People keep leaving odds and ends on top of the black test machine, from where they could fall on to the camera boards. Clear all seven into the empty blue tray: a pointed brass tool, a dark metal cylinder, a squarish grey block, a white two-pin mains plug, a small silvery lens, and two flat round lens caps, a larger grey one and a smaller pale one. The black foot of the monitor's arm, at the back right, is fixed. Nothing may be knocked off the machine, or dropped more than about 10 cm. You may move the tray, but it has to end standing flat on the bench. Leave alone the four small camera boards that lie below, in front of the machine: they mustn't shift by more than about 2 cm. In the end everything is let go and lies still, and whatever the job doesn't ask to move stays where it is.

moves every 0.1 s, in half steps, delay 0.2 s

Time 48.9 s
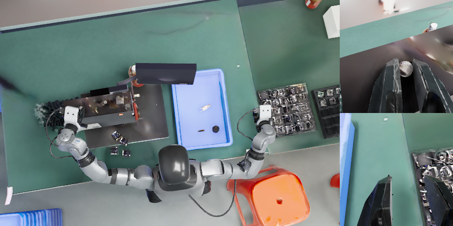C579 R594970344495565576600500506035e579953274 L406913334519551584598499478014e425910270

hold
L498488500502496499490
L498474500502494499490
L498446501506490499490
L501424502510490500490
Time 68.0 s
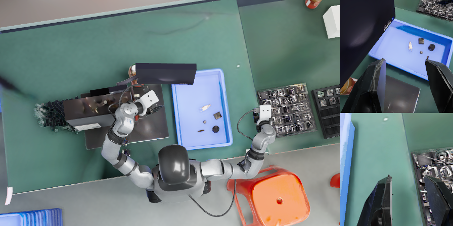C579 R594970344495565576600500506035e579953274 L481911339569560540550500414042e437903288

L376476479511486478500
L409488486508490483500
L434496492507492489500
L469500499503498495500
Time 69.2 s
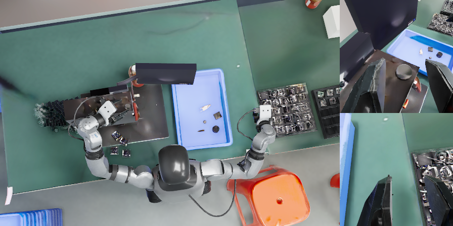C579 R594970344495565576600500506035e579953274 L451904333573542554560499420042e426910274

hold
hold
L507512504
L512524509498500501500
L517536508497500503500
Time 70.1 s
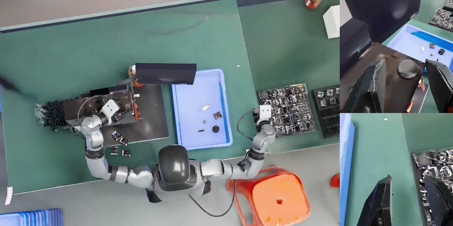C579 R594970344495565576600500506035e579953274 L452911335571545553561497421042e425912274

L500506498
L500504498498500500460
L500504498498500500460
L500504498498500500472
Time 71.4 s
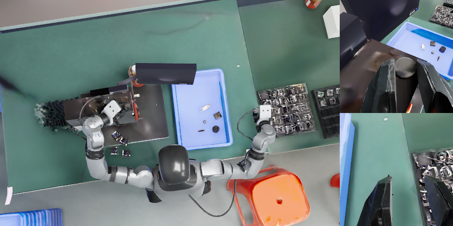C579 R594970344495565576600500506035e579953274 L453913335571546553560499420022e425913273

L498472500501498496490
L498458500505500495490
L498444501509500496490
L498438501509498496490
L532460504503500505490
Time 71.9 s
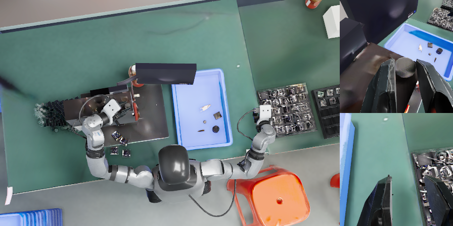C579 R594970344495565576600500506035e579953274 L454910335572546552560496420022e426912275

L567484504497504514490
L611514508492510527490
L638528506489514530490
L650544509488516534490
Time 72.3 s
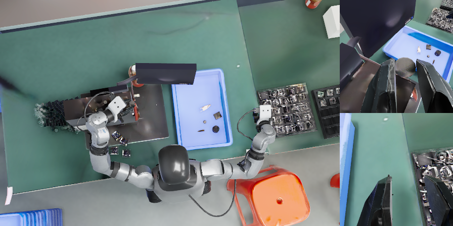C579 R594970344495565576600500506035e579953274 L461906336570550550559498419022e429907280

L644550510486514532490
L635564514487512530490
L626570516488508526490
L618576516491508522490
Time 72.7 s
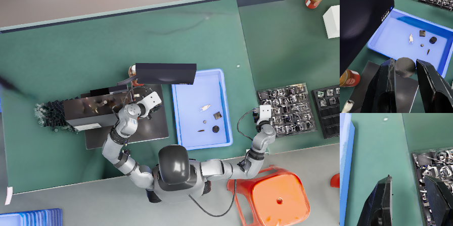C579 R594970344495565576600500506035e579953274 L488917338561571535550501413022e441902292

L616578513491506520490
L608586513493504519490
L608592511494506517490
L594598512497502514490
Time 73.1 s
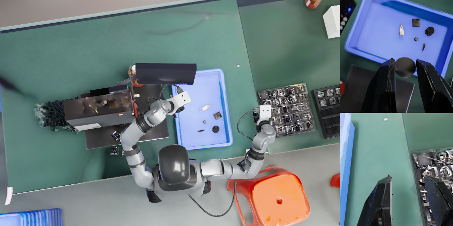C579 R594970344495565576600500506035e579953274 L510936339549584522542500409022e459905304

L593606508500504510490
L569614510504502507490
L560618508508502502490
L533618500510506494490
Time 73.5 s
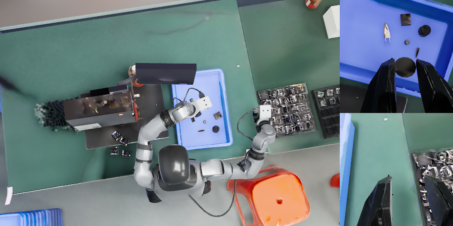C579 R594970344495565576600500506035e579953274 L528958337540591512536497407022e476915309

L516614494513506489490
L491586487516510483490
L477558486518510477490
L486550497517508479490
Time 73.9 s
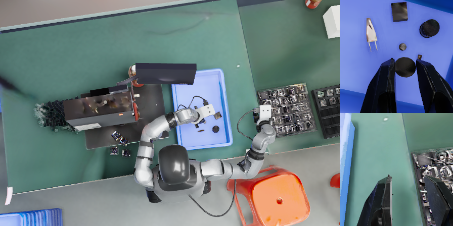C579 R594970344495565576600500506035e579953274 L532984333541591510534495406022e476932312

L506556501515506481490
L524548512513504487490
L524536518513502489490
L521520525512500493490
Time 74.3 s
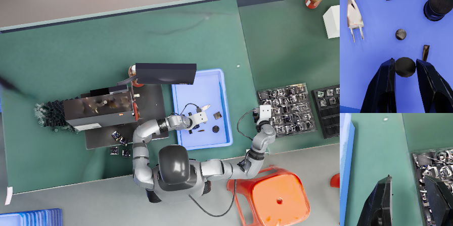C579 R594970344495565576600500506035e579953274 L528998330549586512531496405022e467944311

L519512523510500494490
L514498520507500496490
L508492516507500498490
L504492511504500499514
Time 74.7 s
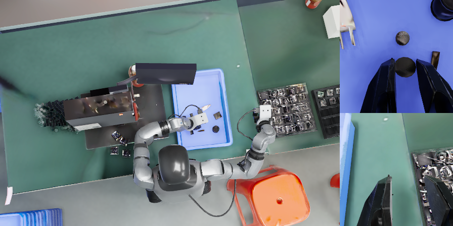C579 R594970344495565576600500506035e579953274 L531999331552584514530498405022e468948310

L501492513506500499513
L501492513506500499510
L503488513507500498500
L503488513507500498500
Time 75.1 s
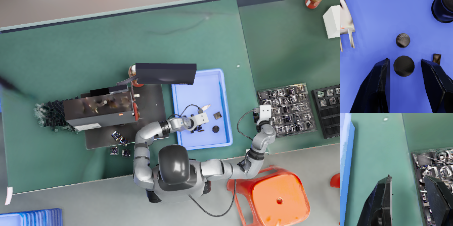C579 R594970344495565576600500506035e579953274 L531999331552584514530497405033e469949310

L506488510
L506488508
L505490505
L503492503
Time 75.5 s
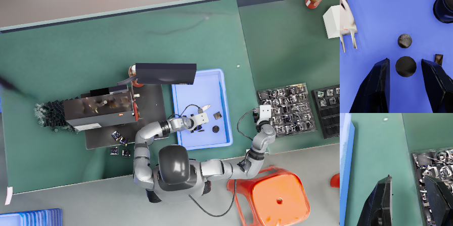C579 R594970344495565576600500506035e579953274 L531999332552584515530499405034e469949310

L501496502
hold
hold
hold
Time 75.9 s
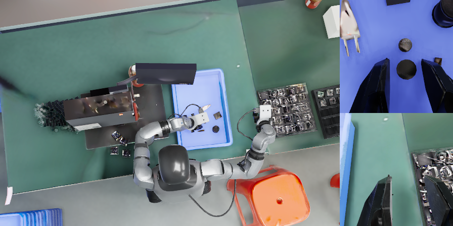C579 R594970344495565576600500506035e579953274 L532999332553583516529500404034e469948310

L494490499
L491480496
L488456491497502503500
L487436485495502505500
L500414498490498514500
L517402506487494520500
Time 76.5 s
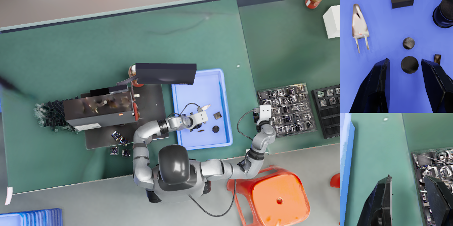C579 R594970344495565576600500506035e579953274 L530997333552583518530502405034e468944311

L513392522486486523500
L500392527485480521500
L468378529489478514500
L443372525490478506500
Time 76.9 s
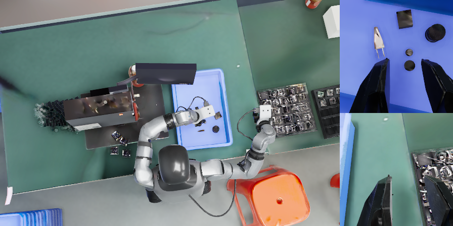C579 R594970344495565576600500506035e579953274 L533977337542589518532504405034e475929312

L416372515495480497500
L406376506498482493500
L392382497500484490500
L397390486503488488500
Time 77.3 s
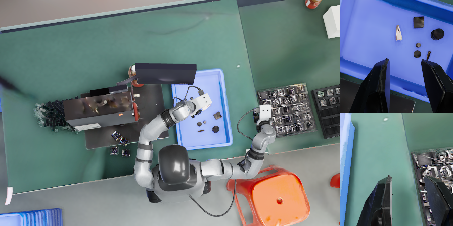C579 R594970344495565576600500506035e579953274 L523953343538590523543505410034e474912308

L387396481506486485500
L386400477508484483500
L381406474512480482500
L374410476515478481500
